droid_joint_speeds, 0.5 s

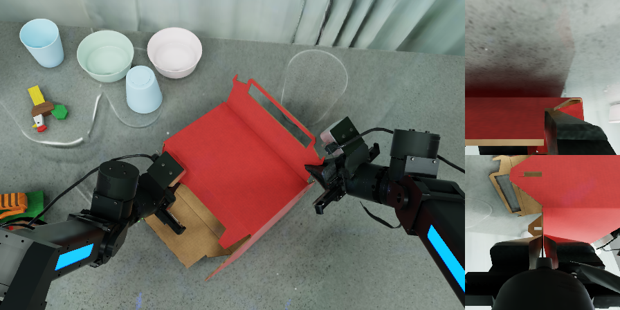R joints -7 108 69 -17 -40 -33, 447 -198 165, 47 59 -66, -66 73 18, 3. L joints -17 129 61 26 22 21, 453 43 45, 52 -56 -65, 74 67 1, 0. Camera 168 6 853, 40 -9 -91, -2 -100 8

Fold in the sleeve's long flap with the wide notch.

[0.00, 0.00, 0.00, 0.00, 0.00, 0.00, 1.00, 0.00, 0.00, 0.00, -0.01, 0.00, 0.00, 1.00]
